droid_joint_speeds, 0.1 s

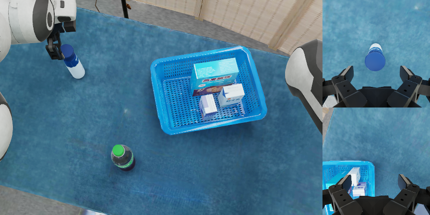R joints -18 19 14 -112 -6 130 18, 609 -291 333, 0 0 -100, -89 -46 0, 84. L joints 4 32 11 -111 -10 141 43, 601 410 223, 0 0 -100, -92 -39 0, 85. Camera 225 -25 1082, 30 9 -95, 30 -96 0

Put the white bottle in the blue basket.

[0.00, 0.00, 0.00, 0.00, 0.00, 0.00, 0.00, 0.00, 0.07, 0.28, -0.09, 0.07, -0.03, 0.22, 0.02, 0.00]
